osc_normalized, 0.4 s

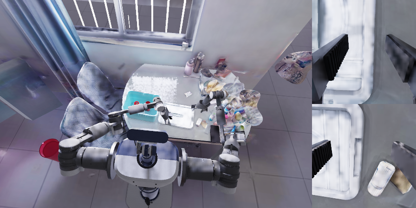R 596 -356 79, 14 12 -98, -5 -99 -13, 75. L 482 -130 55, -3 -38 -93, -100 8 0, 50. Camera -194 -41 1428, 52 3 -85, 9 -100 2

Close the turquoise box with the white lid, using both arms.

[0.155, 0.051, -0.095, 0.015, -0.053, -0.041, -1.00, 0.000, 0.000, 0.000, 0.000, 0.000, 0.000, -0.32]
